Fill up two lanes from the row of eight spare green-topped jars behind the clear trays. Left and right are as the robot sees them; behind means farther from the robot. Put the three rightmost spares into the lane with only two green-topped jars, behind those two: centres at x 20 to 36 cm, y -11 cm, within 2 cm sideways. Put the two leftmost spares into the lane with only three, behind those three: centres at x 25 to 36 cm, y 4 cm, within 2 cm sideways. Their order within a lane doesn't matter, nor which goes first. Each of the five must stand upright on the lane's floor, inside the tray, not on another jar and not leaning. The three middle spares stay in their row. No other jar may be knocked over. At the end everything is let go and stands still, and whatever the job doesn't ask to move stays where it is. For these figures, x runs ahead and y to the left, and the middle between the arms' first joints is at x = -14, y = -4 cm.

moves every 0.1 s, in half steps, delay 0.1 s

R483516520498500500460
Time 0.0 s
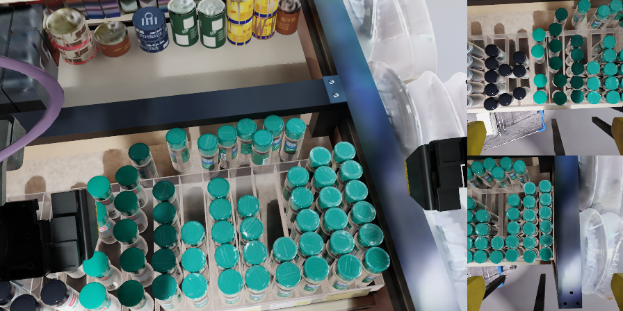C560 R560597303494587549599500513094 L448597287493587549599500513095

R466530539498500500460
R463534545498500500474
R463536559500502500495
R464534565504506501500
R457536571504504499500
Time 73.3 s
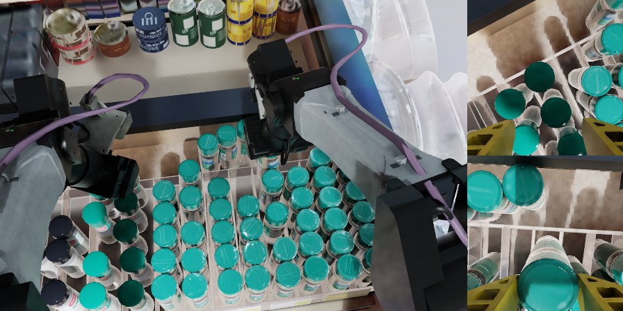C560 R516660350493595531598500522041 L450650330511591540596501471050

R501464508508500501490 L503506496
R499466508508500503490 L501506496
R499470508508500503490 L500506498
R499480506 L500506498
R499490506 L500504498
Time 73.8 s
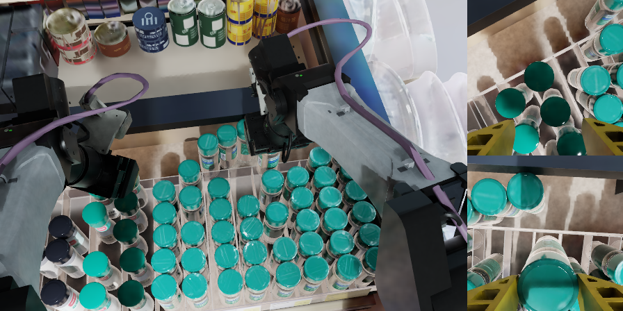C560 R516656350492594534598500522041 L450650330511591540596501471050

R499496504 L500506498
R499496504 L500504498
R499496504 L500504498
R499496504 L500504498
R499496504 L500504498
R500500500 L500504498
R501502494 L500504498
R501506490 L500504498
R502510486 L500504498
R500516488
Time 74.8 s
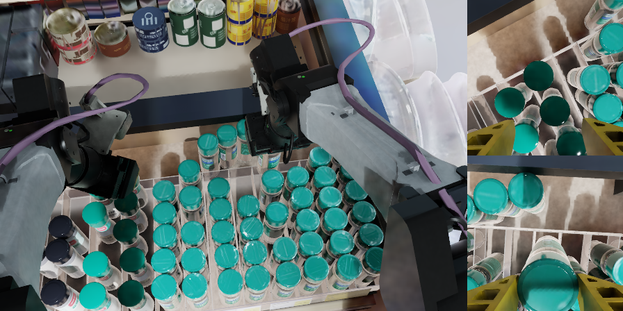C560 R517656349492594534598500522041 L450650330512591540596501471050

R499520492
R497522493
R497524495
R497522495
R495524493
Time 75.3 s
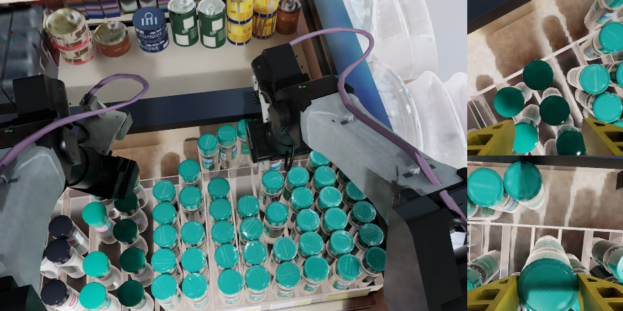C560 R517659348492594534598500522041 L450650330512591540596501471050

R495524493
R495524491
R495524493
R497524493
R497524495
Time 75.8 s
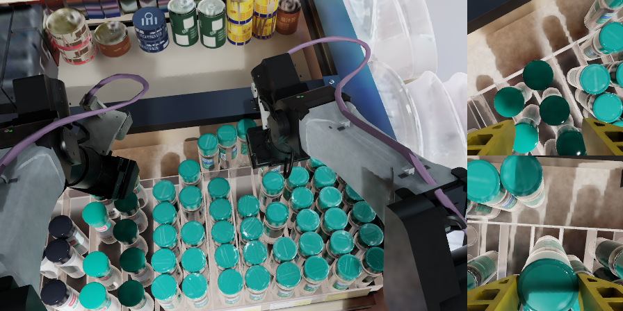C560 R517662347492593535598500522041 L450650330512591540596501471050

R497528495
R497530495
R499534494
R499536494
R499540494
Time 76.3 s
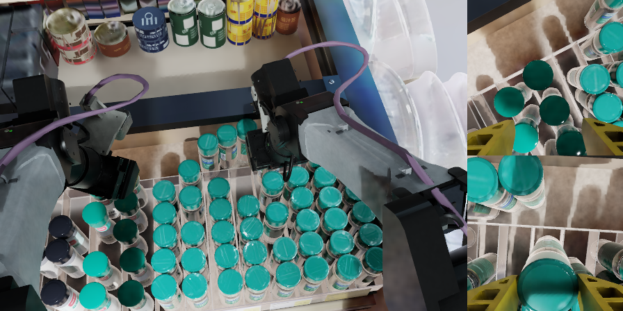C560 R517664347492593536598500522041 L450650330512591540596501471050

R497542493
R499544494
R499546494
R499550494494502497490
R499554494494500497490
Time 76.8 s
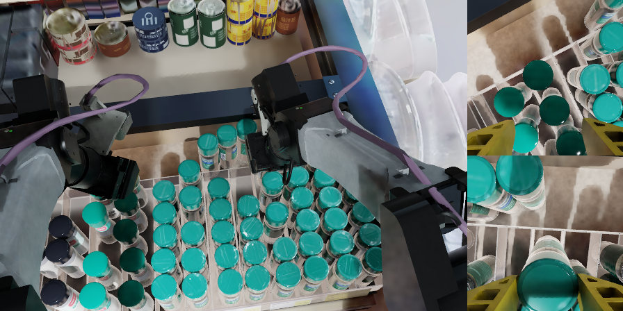C560 R517666347491592537598500522041 L450650330512591540596501471050

R499558492492500497490
R499564490492500497490
R499568490490500497490
R499572490490500497490
R499572490490500497490
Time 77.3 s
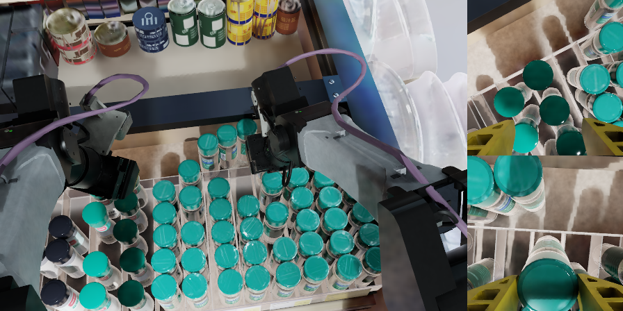C560 R517668348491592538598500522041 L450650330512591540596501471050

R500572488490500497490
R500570488492500497490
R500570488492500497490
R500572488490500497490
R500572488490500497490
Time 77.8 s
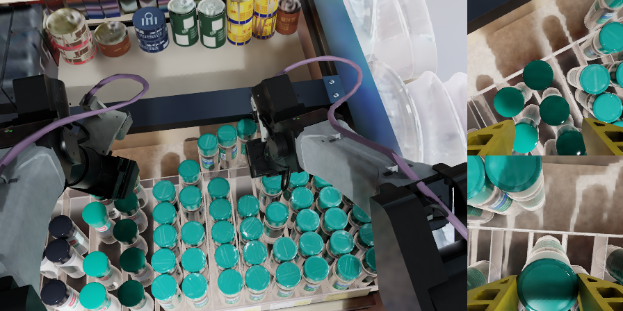C560 R517671348491592538598500522041 L450650330512591540596501471050

R500572488490500497490
R500572486490500497490
R500576484490500497490
R503582482488500496490
R500500500500500500490
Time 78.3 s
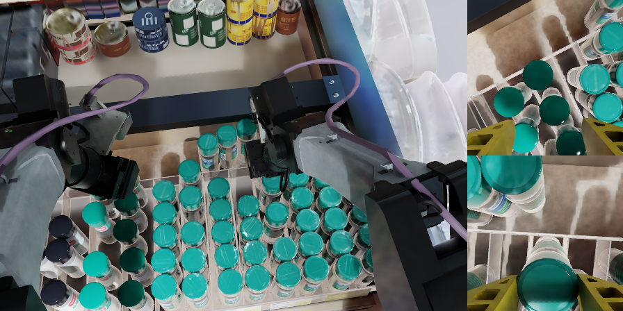C560 R516672349491592539598500522041 L450650330512591540596501471050

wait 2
R500504500
R500504500500500500514
R500504500500500500509
R500504500500500500506
R500506498
R500508498
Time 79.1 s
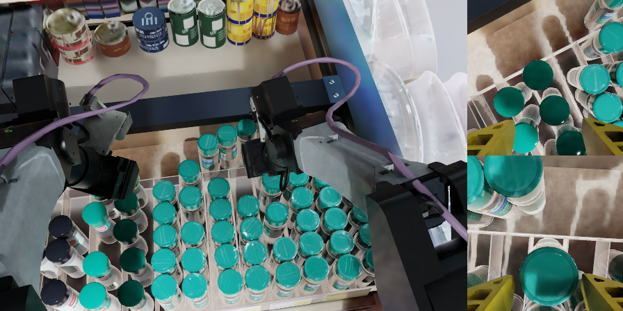C560 R516672349491591540598500522050 L450650330512591540596501471050

R501510496
R501510496
R500474498
R500440500
R519406497
R538386491
R566416475492500497500
R588454468488500496500
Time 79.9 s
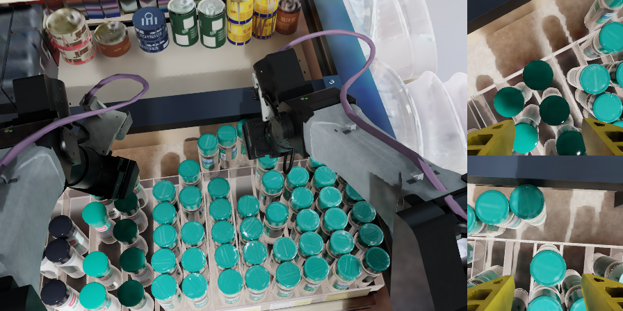C560 R518652351490588546598500521050 L450650330512591540596501471050

R592492465482498495500
R564518465481496495500
R548530463480492497500
R538532463482492499500
R537528465486492500500
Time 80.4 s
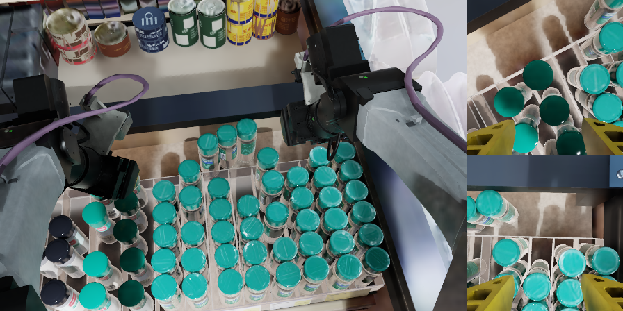C560 R532647349492589544598499520050 L450650330512591540596501471050

R539522471488496500500
R532518474490496501500
R524520477490496501500
R520524477488494500500
R520526477488494500500
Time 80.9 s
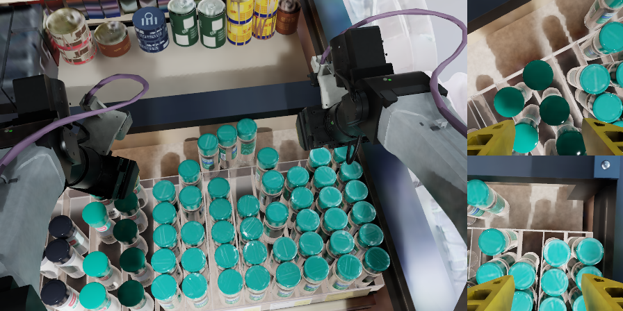C560 R538646348492589544598499520050 L450650330512591540596501471050

R520526477488496500500
R520524475488496502500
R514524476488496502500
R507526477488496502500
R503526478488496502500
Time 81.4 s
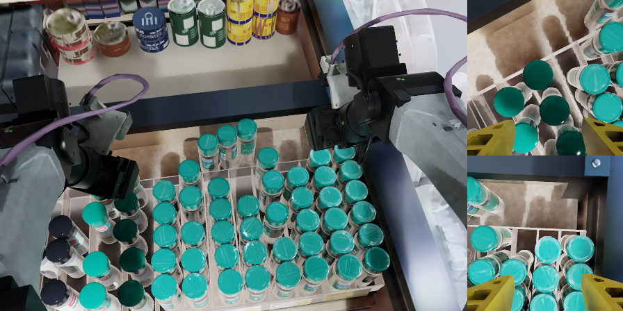C560 R541645348492589544598499521050 L450650330512591540596501471050

R501528478488496502500
R501528478488498502500
R501528480488498502500
R501528480488498502500
R501528480488498502500
R501528480488498500500
R501528480488498502500
R503526482490498501500
R502524484490498501500
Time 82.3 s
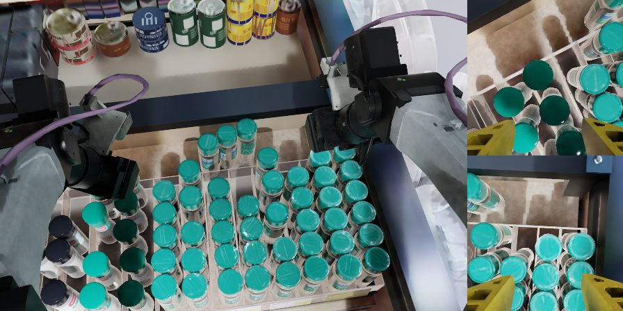C560 R541646347491590543598499521050 L450650330512591540596501471050

R502522484492498501500
R502520486492498501500
R502520486492498501500
R502518488492498501500
R502518488494498501500
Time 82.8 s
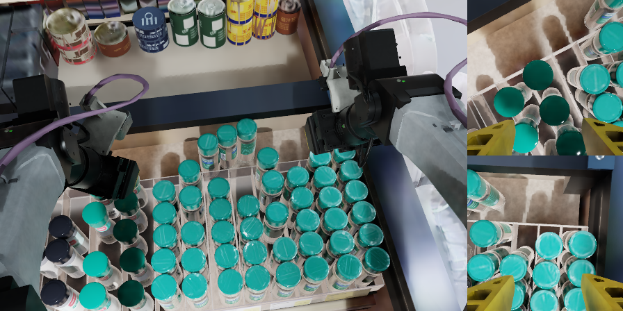C560 R541647346491590542598499522050 L450650330512591540596501471050

R502518488494498501500
R502518488494498501500
R501516490494498501500
R501514492494498501500
R503512492
R503512492
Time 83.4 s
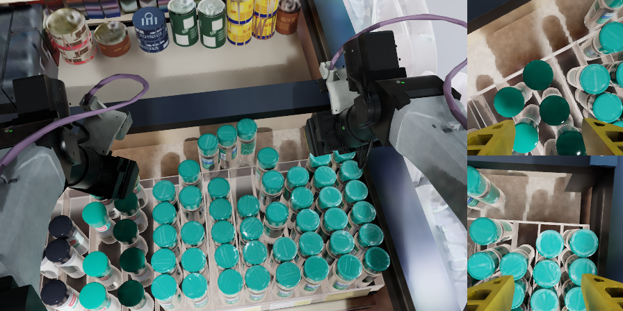C560 R541647346491591541598500522050 L450650330512591540596501471050

R503512492
R501512492
R501512492
R501512494
R503512494
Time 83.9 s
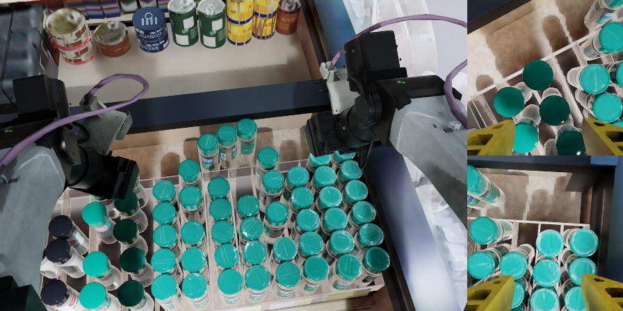C560 R541647346491591541597500522050 L450650330512591540596501471050

R503512494
R503512494
R501512494
R501512494
R501512494
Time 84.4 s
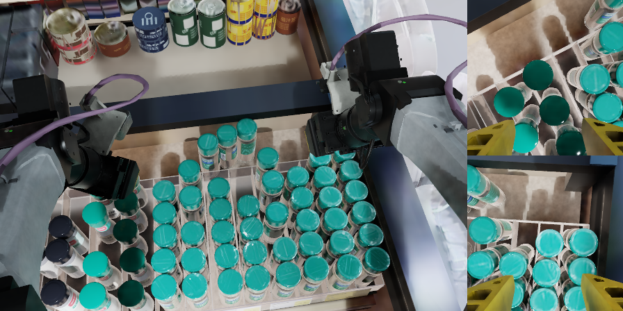C560 R541647346491591541597500522050 L450650330512591540596501471050

R501512494
R501512494
R501512494
done
